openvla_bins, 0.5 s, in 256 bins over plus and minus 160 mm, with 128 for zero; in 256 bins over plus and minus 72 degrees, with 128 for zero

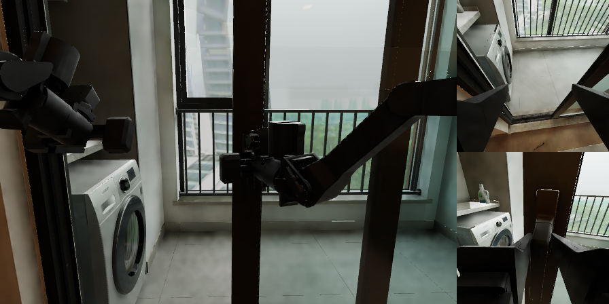R 54 20 646, -27 -16 95, 96 -6 26, 23. L -258 -5 537, 8 34 94, 100 0 -9, 86. Camera 365, 0 -98 -20

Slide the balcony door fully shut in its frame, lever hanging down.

110 129 128 128 126 128 38 142 131 135 133 130 128 255
